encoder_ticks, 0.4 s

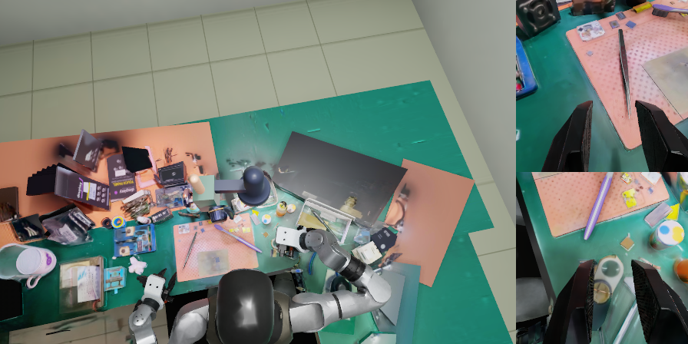R joints -27 -79 13 -44 53 53 43, 192 -92 113, 10 62 -78, 98 -17 -1, 25. L joints 65 27 42 -41 -35 12 -43, 106 250 76, 76 -26 -60, -33 -95 0, 30. Camera 78 -13 1127, 32 -2 -95, -2 -100 1
1739,1153,2192,1545,2648,2648,2543,25,2783,2351,2521,1582,1649,2181,1554,30

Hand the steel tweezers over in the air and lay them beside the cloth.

done
